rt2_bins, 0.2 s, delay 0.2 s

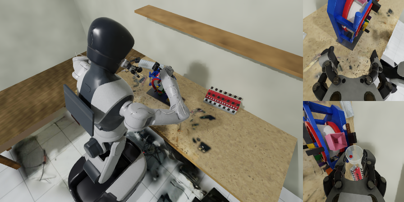R 581 -6 327, 68 45 -57, 68 -11 73, 47. L 472 222 231, 40 -75 -53, -81 -56 18, 99. Camera -269 -590 1164, 47 43 -77, 67 -74 0

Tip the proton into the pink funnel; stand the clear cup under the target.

0 129 132 129 126 129 129 171 128 128 128 128 128 128 44
